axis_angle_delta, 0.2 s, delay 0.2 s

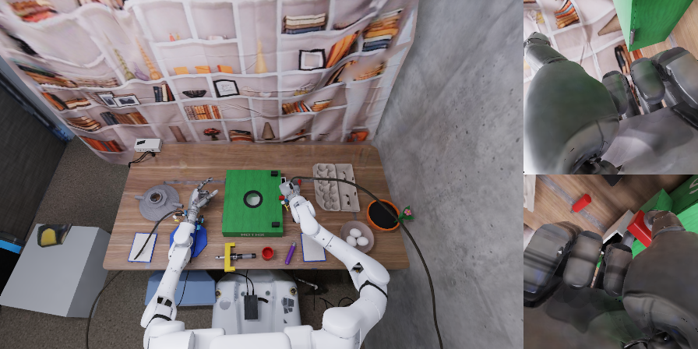R 609 -154 101, 7 -17 -98, -100 0 -7, 22, tips -48 -148 230, -46 -177 230, -19 -138 132, 1 -142 128, 18 -151 119. L 646 193 146, 37 -93 2, 83 32 -46, 94, tips -91 113 220, -95 225 217, -42 139 132, -21 145 131, -2 149 119. Camera 58 -13 1304, 49 -2 -87, -1 -100 1

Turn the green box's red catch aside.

right position: -0.1 0.1 -0.1; rotation: 0.06 0.91 0.40 0.3; gripper: 0.0; thumb: 0.2 -0.4 -0.2; index: 0.2 0.5 -0.2; middle: 0.0 0.0 0.0
